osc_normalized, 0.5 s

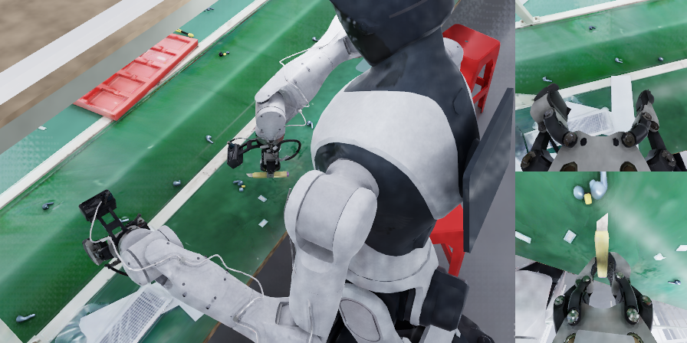R 331 -109 46, 0 0 -100, 58 -82 0, 18. L 463 358 192, 80 -19 -57, -24 -97 -1, 120. Camera -159 694 1102, 37 -56 -74, -83 -55 0

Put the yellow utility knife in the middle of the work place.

[-0.063, -0.203, -0.070, -0.001, 0.002, 0.002, 1.00, 0.000, 0.000, 0.000, 0.000, 0.000, 0.000, -1.00]
